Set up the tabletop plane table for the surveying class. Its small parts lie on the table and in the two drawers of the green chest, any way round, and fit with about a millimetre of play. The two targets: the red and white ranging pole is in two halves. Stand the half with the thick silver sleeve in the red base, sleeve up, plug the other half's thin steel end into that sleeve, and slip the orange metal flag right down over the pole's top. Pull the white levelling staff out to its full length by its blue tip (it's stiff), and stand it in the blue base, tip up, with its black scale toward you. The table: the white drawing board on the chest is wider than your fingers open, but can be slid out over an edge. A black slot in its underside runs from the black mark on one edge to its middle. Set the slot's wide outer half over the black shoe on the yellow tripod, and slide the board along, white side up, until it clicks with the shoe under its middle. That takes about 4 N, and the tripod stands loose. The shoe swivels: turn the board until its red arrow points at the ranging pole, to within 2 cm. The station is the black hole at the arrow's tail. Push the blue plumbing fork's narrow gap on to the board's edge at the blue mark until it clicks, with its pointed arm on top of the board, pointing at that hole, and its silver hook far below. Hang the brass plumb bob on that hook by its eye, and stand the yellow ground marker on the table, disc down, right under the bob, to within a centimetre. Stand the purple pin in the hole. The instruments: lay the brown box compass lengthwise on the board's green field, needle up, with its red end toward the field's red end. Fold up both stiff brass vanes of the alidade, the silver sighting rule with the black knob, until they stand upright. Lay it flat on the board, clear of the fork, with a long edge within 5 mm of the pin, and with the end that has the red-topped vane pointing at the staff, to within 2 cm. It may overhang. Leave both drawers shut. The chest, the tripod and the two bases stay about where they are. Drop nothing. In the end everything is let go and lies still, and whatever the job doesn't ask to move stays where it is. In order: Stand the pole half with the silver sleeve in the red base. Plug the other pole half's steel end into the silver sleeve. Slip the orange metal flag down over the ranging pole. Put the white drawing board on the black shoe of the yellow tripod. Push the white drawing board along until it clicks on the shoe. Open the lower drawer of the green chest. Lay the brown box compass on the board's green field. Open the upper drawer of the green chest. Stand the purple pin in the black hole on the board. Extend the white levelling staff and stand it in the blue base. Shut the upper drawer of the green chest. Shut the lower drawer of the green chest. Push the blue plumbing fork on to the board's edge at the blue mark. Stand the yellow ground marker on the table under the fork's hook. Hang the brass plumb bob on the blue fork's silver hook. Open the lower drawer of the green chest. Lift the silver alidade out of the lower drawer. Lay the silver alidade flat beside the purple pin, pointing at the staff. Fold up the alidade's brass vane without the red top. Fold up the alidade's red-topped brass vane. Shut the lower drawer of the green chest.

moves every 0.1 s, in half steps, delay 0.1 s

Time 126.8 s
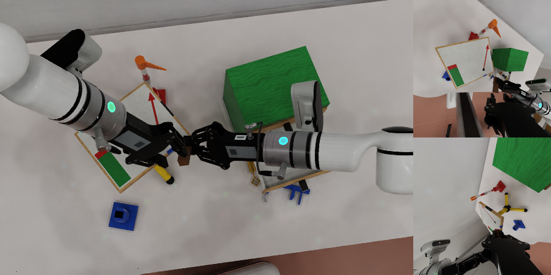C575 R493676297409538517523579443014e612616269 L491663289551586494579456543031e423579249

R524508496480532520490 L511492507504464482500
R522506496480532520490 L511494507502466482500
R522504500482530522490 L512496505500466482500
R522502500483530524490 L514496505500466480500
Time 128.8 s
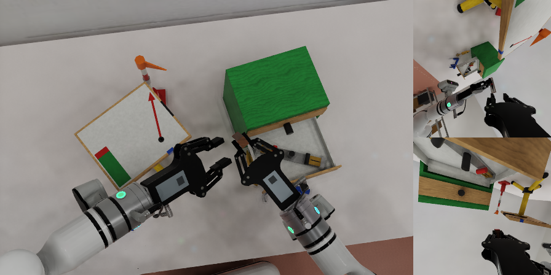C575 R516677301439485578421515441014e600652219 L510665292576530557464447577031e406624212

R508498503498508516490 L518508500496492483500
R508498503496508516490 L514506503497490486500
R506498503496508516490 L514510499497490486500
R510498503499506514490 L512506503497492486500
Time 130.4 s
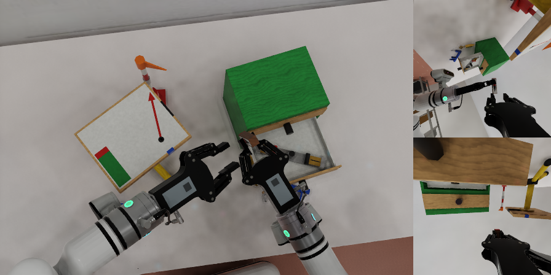C575 R518677302447479582416502446014e594654220 L511667289580525554461454580031e410631205

R491500493503492494490 L450500477498530520500
R480500484505486490490 L453502473498530518500
R467500470508478485490 L455500473498532518500
R457500465510472481490 L456498473498532518500e482438540
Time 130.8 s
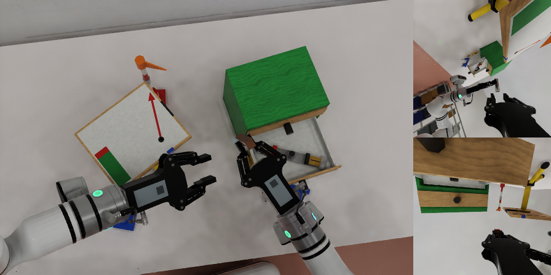C575 R515677299439480577421509440014e597653223 L502667283586537535486451586031e403618212

R458500463512470481490e536484544 L456496475498532516500
R458500463512470481490 L455496473499532514500
R459500466512470481490 L456496475499532512500
R460500464512470481490 L458494474499534512500
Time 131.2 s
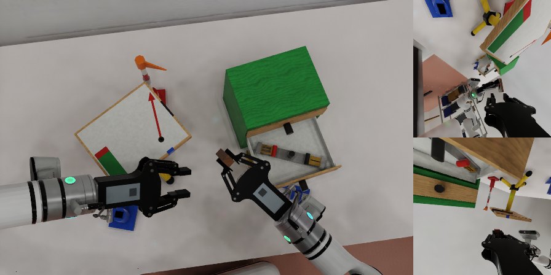C575 R506677292422483561437524426014e603650230 L493666278588546514512452587031e402609219

R460502464514470483490 L466494478499528510500
R461500466514472485490 L475494485499520506500
R476502477509482491490 L485498490500512504500
R480500480507484493490 L496500496e503488510
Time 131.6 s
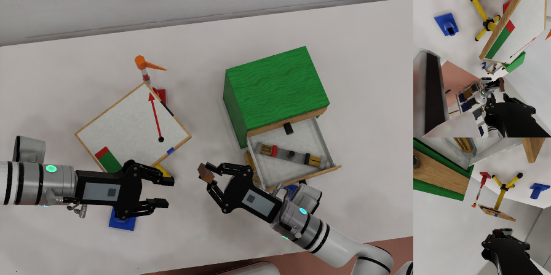C575 R499676286412487545453536419014e605648238 L487665275586551500527453584031e403606225

R478502478507484493490
R480500480507484493490
R484502482505486492490
R489502489504492496490
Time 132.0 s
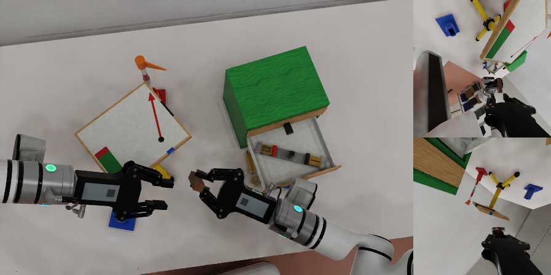C575 R495677282407489536463541417014e606646242 L487666274586551499528454584031e403605226

R489502489504492496490
R487502487504490496490
R487500487504490496490
R489502487505490494490
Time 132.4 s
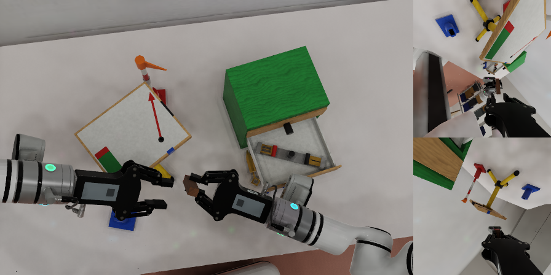C575 R493676281405490530468545416014e606645245 L487666274586551500528453584031e403605226

R493504489502494496490
R497502494
R498502496
R498502496
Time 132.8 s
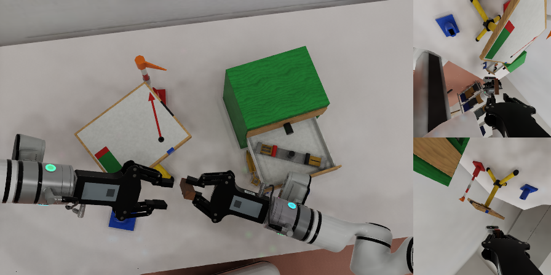C575 R492677279404491528471546416014e606644247 L487666274586551500528454584031e404604227

R498502496
R498502496
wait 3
R500500504505498492490 L501496510504506504500
R499500510510496485490 L502490520509510511500
R500496520516492478490 L503486530514516518500
R500498524519490474490 L500486534518522522500
R499498528521490474490 L500486534518524522500
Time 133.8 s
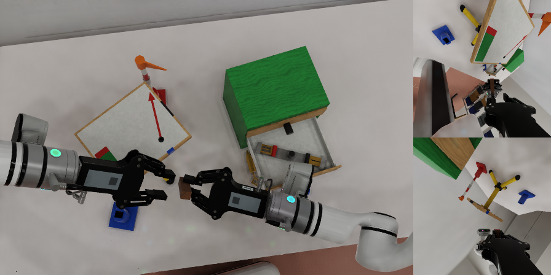C575 R491677282403503522483558420014e609639252 L487663280580560496542450576031e407599234

R499500526521490472490 L503488528518524522500
R500498524523488472490 L502494520516526522500
R500496524523486474490 L502494518516528520500
R500496524523484474490 L500498516514528520500
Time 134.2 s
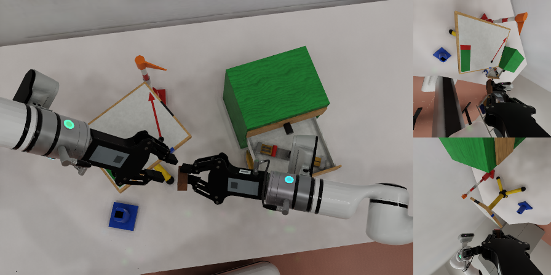C575 R491678286403519516503571429014e612629261 L487662285568573490562450560031e414593243

R497494526521484476490 L501500514512526519500
R497494526521482476490 L501502510512528519500
R498496522521482476490 L501504508510528519500
R498494516516488486490 L501504506505516513500
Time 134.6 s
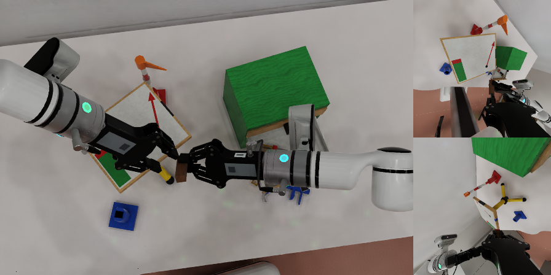C575 R490678291406534508523577441014e610619271 L487662287555582485579455542031e422588250

R497496512513490489490 L502504504505514509500
R499500512511488487490 L498508504505518511500
R498496518514486485490 L500506504505520513500
R499494514511492491490 L502504500503512508500
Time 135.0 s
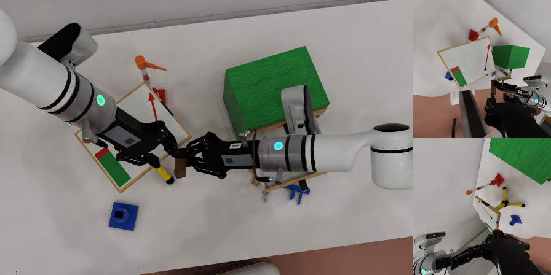C575 R490678293409542503535579449014e606610277 L487663289547587482586460531031e428587254

R497492512511492493490 L502506502503510508500
R499498512509488489490 L498510504503514510500
R497494512509492493490 L502504502501512506500
R495492508506498499490
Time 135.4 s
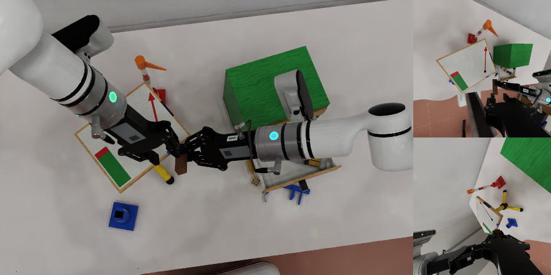C575 R490677295412547500543580457014e602604281 L487664289541589481590463522031e433586256

R500498500
hold
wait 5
R506498503496508504490 L502498500502490496500
R510500503491516507490 L506496503503480492500
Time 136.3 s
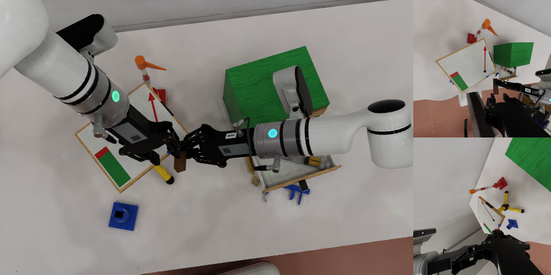C575 R489676295411546502541580456014e604606279 L488664289541589482590463524031e431586255

R520506504487526511490 L507494507503472488500
R524506502484532514490 L511492507505466486500
R528510499480534516490 L512492505503464486500
R528512499480534516490 L510492505504464484500
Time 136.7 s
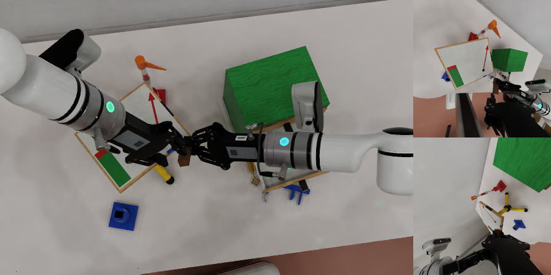C575 R494676297409538517522579443014e612617268 L490663289552585494578456543031e421586249

R524510500480532518490 L512492505504464482500
R524508498480530520490 L512494503502464482500
R522504500482530522490 L512496505500466480500
R522502500483530524490 L512496503500466480500
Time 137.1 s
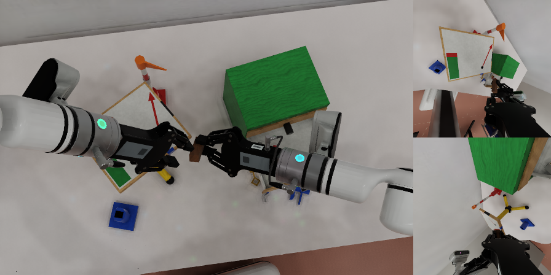C575 R499677298410529533498573432014e618630251 L494662290562578509559446560031e411586240

R520502500483530524490 L514498501500466480500e470498461
R522504502483528524490 L514500501500468480500e474498463
R522502504485526527490 L518498504498468476500
R523502506487526529490 L518500502498468476500
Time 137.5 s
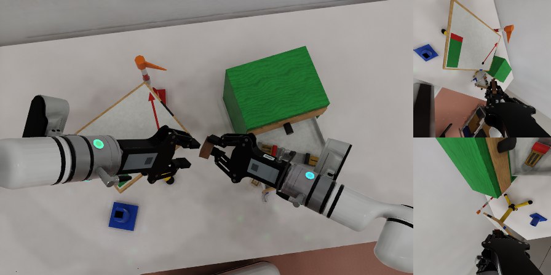C575 R503676299414517548472563428014e616639234 L498662290570567524534439571031e405588233

R522502502485526529490 L518504500496468476500
R522502502485526529490 L520500502497472474500
R522500504487524531490 L522504502497472472500
R522502504489522531490e472522475 L524508498495472471500
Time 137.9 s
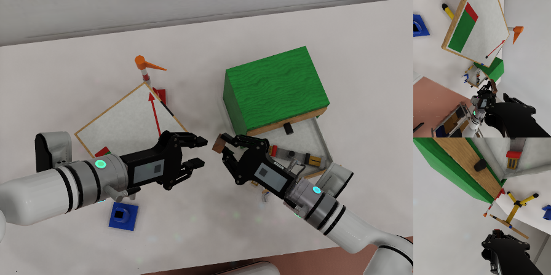C575 R508676300422505562447548430014e612645224 L502663291574555539506437577031e403595227

R520502504489520533490 L526506499495474469500
R522500504489520533490 L528504503495474469500
R522500504491520533490 L528510499493476467500
R520500504493520533490 L530508499495478467500e518610442
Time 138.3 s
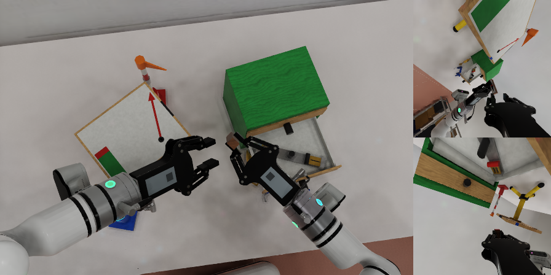C575 R514676301432492573428528436014e606649220 L507664291577540551479441578031e403608221

R508502501496512520490 L518510500494486479500
R506500501496508516490 L516506500494488481500
R510500501496508518490 L513504507498488482500
R508500499498508518490 L516510500494490481500
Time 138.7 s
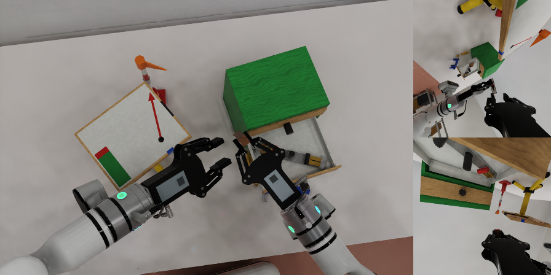C575 R516676302440485578420515441014e600652218 L510666292576530557464446576031e407624212

R506500499498506516490 L514506499496490483500
R506500501498506516490 L514504499498490484500
R506500501498506516490 L514506501498490484500
R504498500497506514490 L512506501495492485500
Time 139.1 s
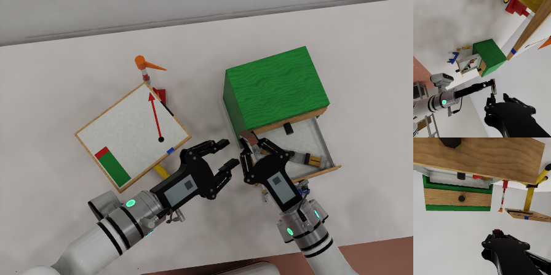C575 R519677302446480581416505445014e596654218 L513667292575523562454452575031e413635204

R500498500499502508490e493504509 L508502501497496490500
Re499502512
hold
hold
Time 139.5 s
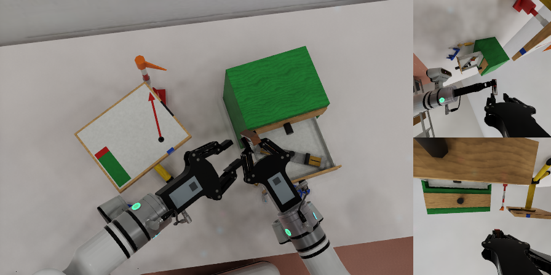C575 R519676302447478582416502447014e594654219 L514667292575521562451455575031e416639200

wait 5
L489500493499508506500
L479498486499514510500
L468496481498522516500
L462498474496530518500
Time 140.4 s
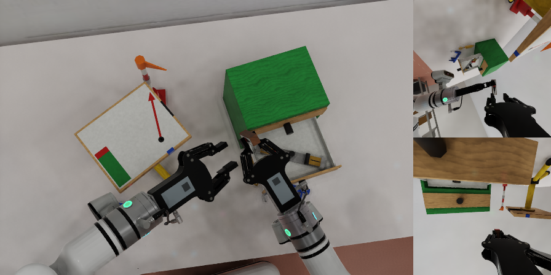C575 R519676302447478582416502446014e594654219 L511667289579526555460454579031e412633203

R489500491501494494490 L455496473498532520500
R478500482503486490490 L455500471498532518500
R467500472508478485490 L457498471498532516500
R461502468510474481490 L459498472496532516500e478446540
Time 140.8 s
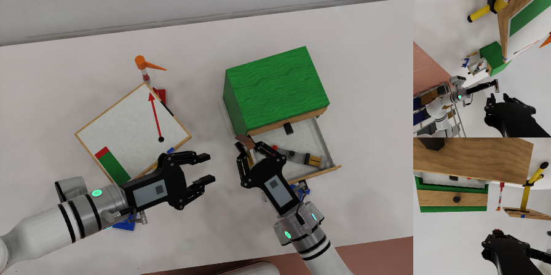C575 R515677299439480577421509439014e597653222 L502667284586537536485451586031e405622209

R459500466510472481490e534486544 L459496472498532516500e483446545
R459500466512470481490e531484547 L456494475499532514500
R461498468512470483490 L456494475499534512500
R459500466512470483490 L460494474499534512500
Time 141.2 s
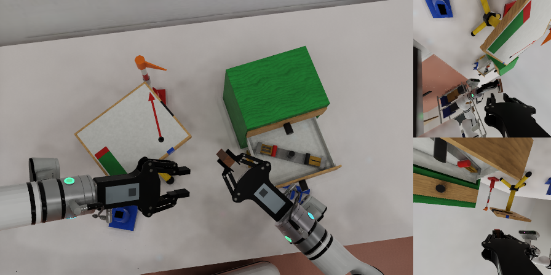C575 R506677291422484561437524426014e603650229 L492666278588546514511452587031e403614217

R458500463514470483490 L468492479497528510500
R461500468514472485490 L476492483497522506500
R474498479509482491490 L487496489500512504500
R480498484507486493490 L498498496
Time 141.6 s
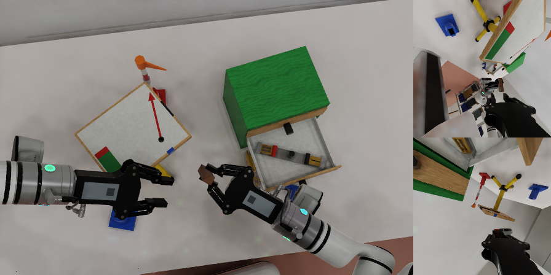C575 R499677286411488545454536419014e606648237 L487665275586551501527454584031e404610224

R478500480507484493490
R478500482509484495490
R482500484507488495490
R487500491504492496490
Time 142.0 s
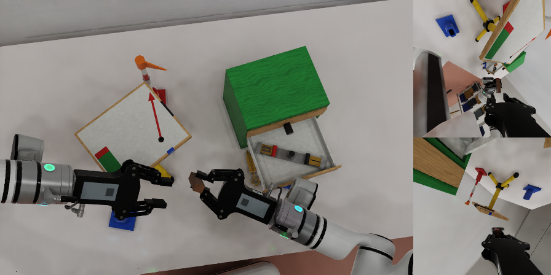C575 R495677282407490536464542417014e606646241 L487665275586551500527454584031e404610224

R489498491502492498490
R489500489504492496490
R489500489505492494490
R487500489504492496490
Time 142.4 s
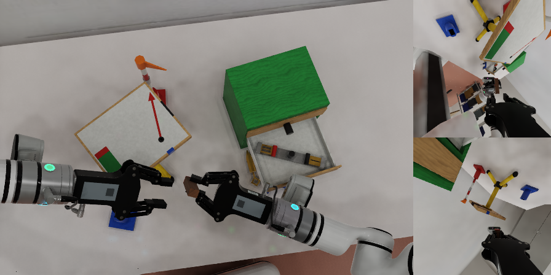C575 R493677280405491530469545416014e606645244 L487665275586551500527454584031e404609224

R491500491502494498490
R494500495
hold
hold
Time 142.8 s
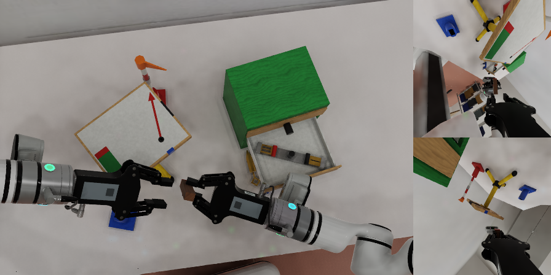C575 R492677279404492528472546416014e606644246 L487665275586551500527454584031e404609225

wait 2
R498500504505496492490 L499498506504506504500
R497500510512494485490 L497496512509512511500
R498496520518494480490 L496494522516516518500
R498498522519492474490 L494494523518520520500
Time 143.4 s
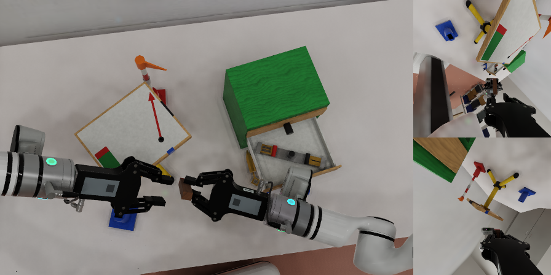C575 R491677281403499524479554418014e608641249 L486665276582557497537452579031e405606229

R500498524521490472490 L495492526518524520500
R500500524521488472490 L496492524518524522500
R500500524521486474490 L500494522518526522500
R498496524523486474490 L500494522516526520500
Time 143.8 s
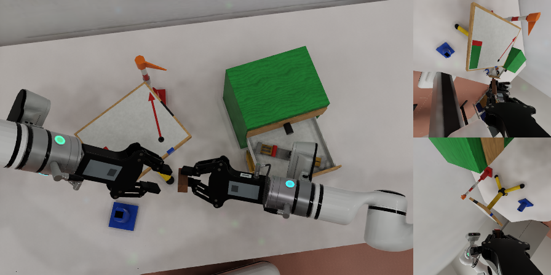C575 R491677285403515517498567426014e612632258 L485664281571570492557450565031e410600238

R497496526523486474490 L504496522514526520500
R498496524523484476490 L506496521514528520500
R497496526523482476490 L508498519512530517500
R496498522521482476490 L508498517510528517500
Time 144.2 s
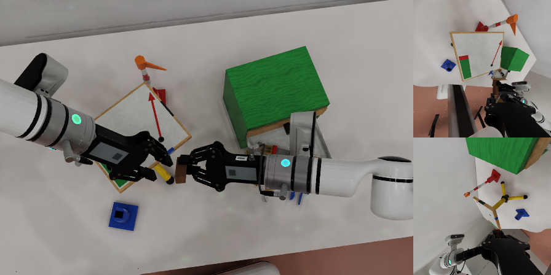C575 R490677290405530509518576438014e611622268 L485664285558580486575454547031e417594246

R496496516514488485490 L507500509507516511500
R499496512511490489490 L509498509505514507500
R499500512511488487490 L503502510505518511500
R498498518516486486490 L509500511507520511500
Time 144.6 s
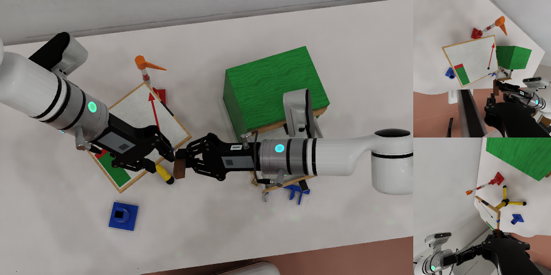C575 R490677292408539504531578446014e607613275 L485664288549586483584459535031e424591252

R499498514511492491490 L510500505503512506500
R499496514509492491490 L508502505503512506500
R499500514509490487490 L505502507505516511500
R497494514511492493490 L508500505503510506500
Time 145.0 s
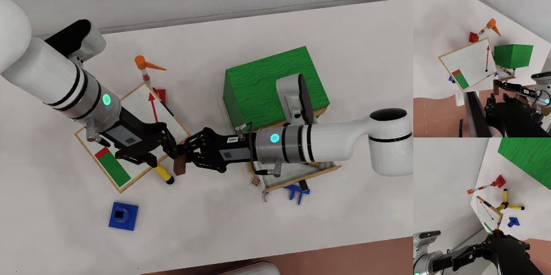C575 R489677294412547501541579454014e603606280 L486664289541589482590463525031e430590255

R497496506504496498490 L506500501
hold
hold
hold
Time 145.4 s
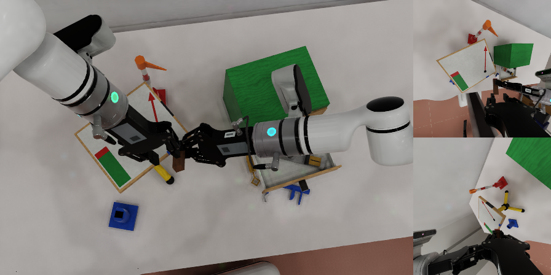C575 R489677295412547500543579456014e602604281 L487664289541589481590464523031e431589256

hold
R506500503498510504490 L504500500500492496500
R512500503493518507490 L508498503501482492500
R520506500485526511490 L510492505503472488500
R524506502484532514490 L512490505505466486500
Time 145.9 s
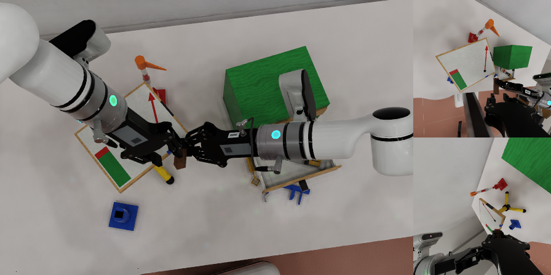C575 R491676296410543508534580450014e608610275 L489664289546588487585460534031e426590252

R526508501482534516490 L510492505504464484500
R526510497480532518490 L509494507504464484500
R524506498480532520490 L512494505502464484500
R522504500482532520490 L512494505502466482500
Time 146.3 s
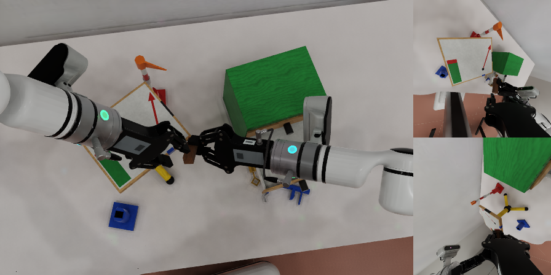C575 R496676298409533525511577437014e616624259 L492662290557582502569451553031e414591244

R522504498482530522490 L510496505502466482500
R522504498481530524490 L512498503502466480500e463500454
R522502504483530524490 L514498503500468480500
R522502504485528525490 L514496503498468478500
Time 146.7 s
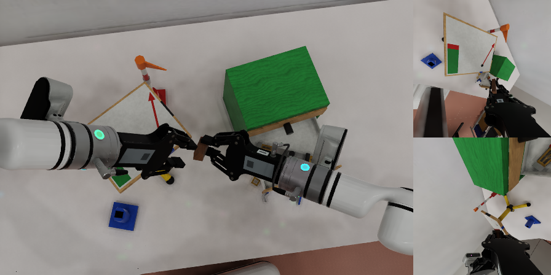C575 R501677298412523541485568429014e617636242 L496662290566573517546442567031e407593235

R522500504485526527490 L518498504498468478500
R523500506485526529490 L516504500496468478500
R523500506485526529490 L518502502498470476500
R522500504487526529490 L518504502499472474500
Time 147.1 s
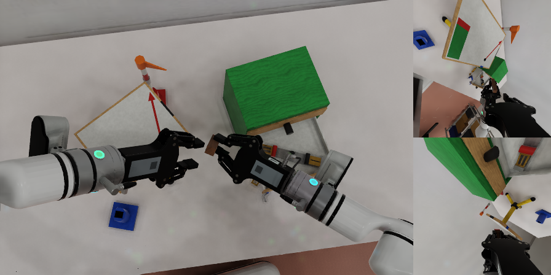C575 R506677299417511555460556428014e614643228 L500662290572562532519438576031e403596228

R522500504487524531490 L522504502499472472500
R522500504487524533490 L524504502497472472500
R523500506491522533490 L528502503497476472500
R522500504491522533490e467520485 L528502505497476470500
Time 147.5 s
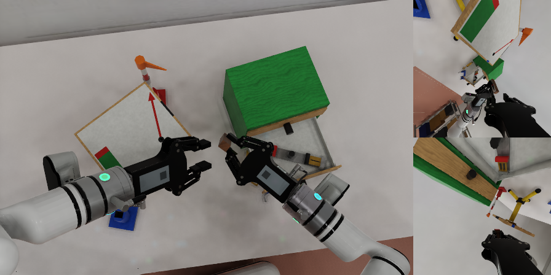C575 R510677300426498567437538432014e608647220 L504664291576548545492439579031e402604223

R521498506491520533490 L530506503495476467500
R521496506491518533490 L530506503495478469500
R514500503496512520490 L518506502496486481500
R508500501498510516490 L514506501498490484500e519576450
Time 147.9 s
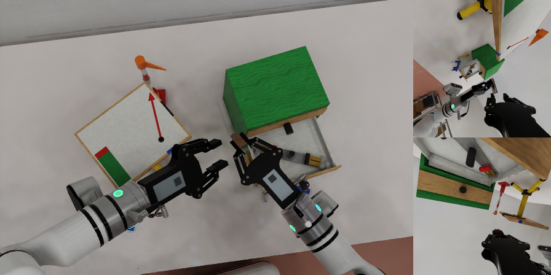C575 R515677301436488576424521439014e602651218 L509665291576535554470445578031e404617217

R510498503496508518490 L513504507500490482500e530596427
R510500503496508518490 L517516496492488479500
R510500503498508516490 L517508496488488479500
R506498501498508516490 L514506501496492483500
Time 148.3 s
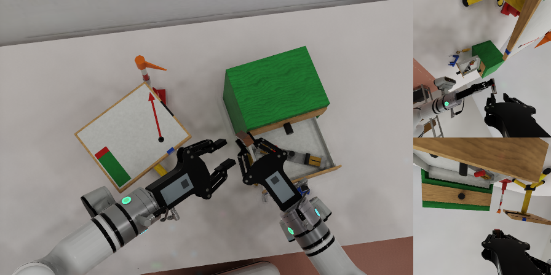C575 R517677302442483580418510443014e597653217 L512666291576527559458450576031e411631206

R506498503498508516490 L512506505497492486500e561572432
R508498503497506514490 L514510499496492483500e562562440
R502498500499502508490e493504509 L512506497501496492500
Re499502510 L504500500495496493500
